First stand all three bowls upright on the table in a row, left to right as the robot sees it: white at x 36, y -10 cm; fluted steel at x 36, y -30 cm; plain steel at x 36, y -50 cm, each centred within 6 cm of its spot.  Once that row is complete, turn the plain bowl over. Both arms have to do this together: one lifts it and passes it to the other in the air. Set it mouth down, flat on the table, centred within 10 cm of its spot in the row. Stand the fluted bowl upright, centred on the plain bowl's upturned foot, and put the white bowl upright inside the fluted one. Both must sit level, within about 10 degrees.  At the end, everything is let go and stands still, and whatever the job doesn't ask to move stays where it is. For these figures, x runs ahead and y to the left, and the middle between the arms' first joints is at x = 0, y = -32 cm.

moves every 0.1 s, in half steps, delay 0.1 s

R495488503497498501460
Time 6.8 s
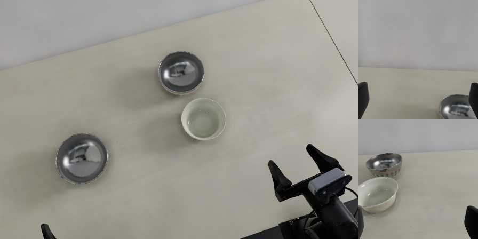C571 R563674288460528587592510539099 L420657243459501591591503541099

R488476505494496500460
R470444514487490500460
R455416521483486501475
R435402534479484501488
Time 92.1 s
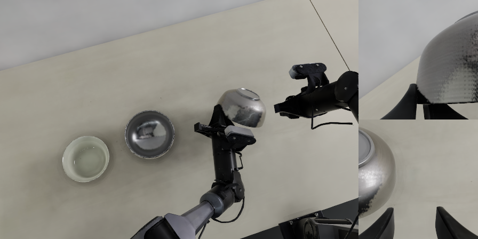C571 R570687319475595517596522518040 L526693325496505600584554501006

L501542498
L503538499
L504526499
L504524499
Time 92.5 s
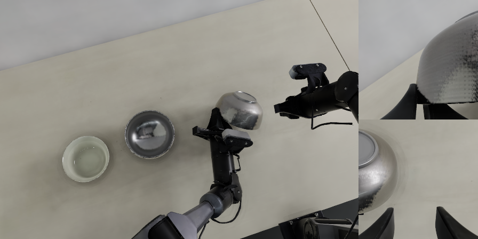C571 R570687318475595517596522517040 L525697325495504600585553502006

L504520495494502504540
L503518490492504504540
L500516485489504501540
L495514482486504498524
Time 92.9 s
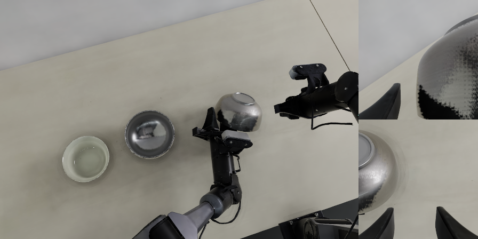C571 R570687318475595517596522517040 L525698324495504600585553502043

L496514480482504492510
L497516476476504488500
L501530471469504484500
L504544468464504480500
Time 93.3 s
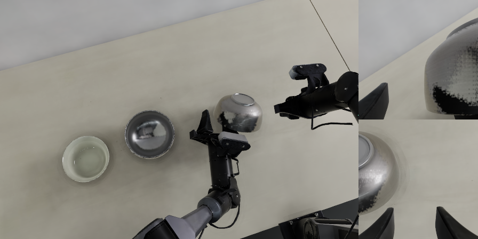C571 R570687318475595517596522517040 L524697320496512599589546497060

L506556468462504480500
L505562470462504480500
L502564473466504483500
L502564475468506483500
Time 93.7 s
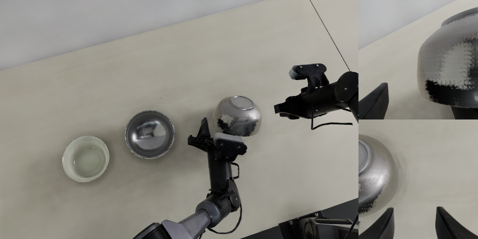C571 R570687318475595517596522517040 L524703317499527596593535491060

L500554475475504488500
L498546474478504489500
L492532460485502493500
L491522444489502496500
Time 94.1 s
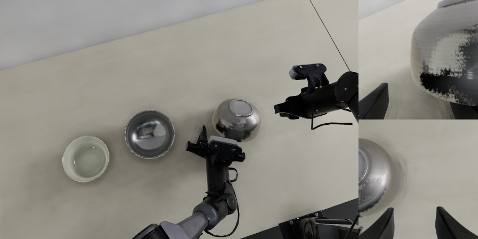C571 R570687318475595517596522517040 L523710312502538592596526487060

L492512432492504499500
L492502426496506501500
L489474436494510494481
L489448448491514489481
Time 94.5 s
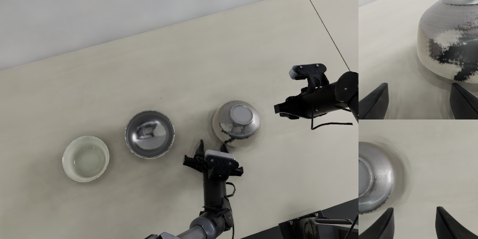C571 R570687318475595517596522517040 L522710302504541591596523485055

L495458469490512491491
L499458477489516488500
L497454476486520485500
L495450477484524484500
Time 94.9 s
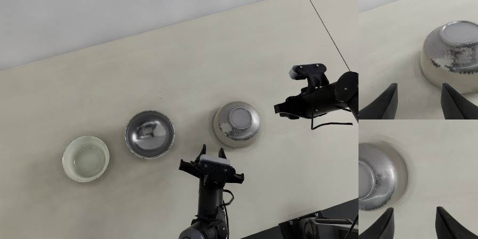C571 R570687318475595517596522517040 L521698297513542590597514480042

L479448481483522482500
L462452480480522483500
L466476481483518488500
L451496482481512494500
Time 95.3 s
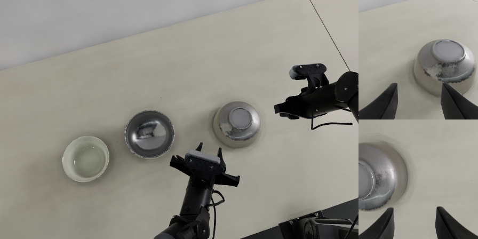C571 R570687318475595517596522517040 L518686295527544585595499470042

L434512483478510497500
L425516480475508498500
L417518484475504500500
L416518481473500504500
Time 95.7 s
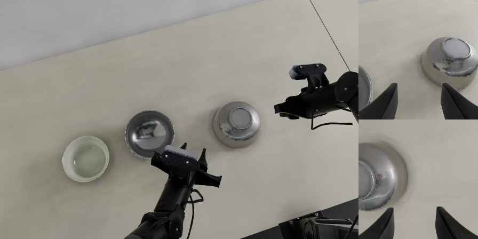C571 R570687318475595517596522517040 L507683293532550580594491468042

L414518481473498504500
L412518478475498505500
L411520478476496503500
L411520478475496505500
